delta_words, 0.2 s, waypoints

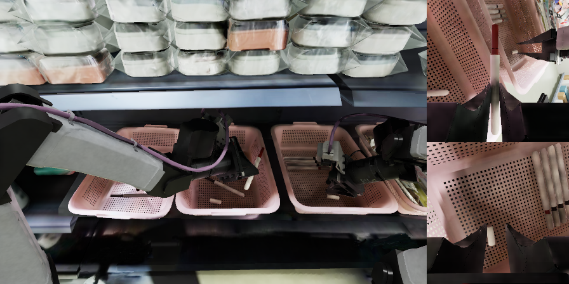R 320 492 376, -53 75 38, 33 -24 92, 26. L 96 415 370, 78 35 52, 58 -70 -41, 11. Camera 532, -1 65 76, 100 1 0

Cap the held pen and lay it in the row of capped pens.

R right 9 down 3 near 4 tipnear 1 ccw 4 tipright 3 open 1 L tipaway 0 close 11
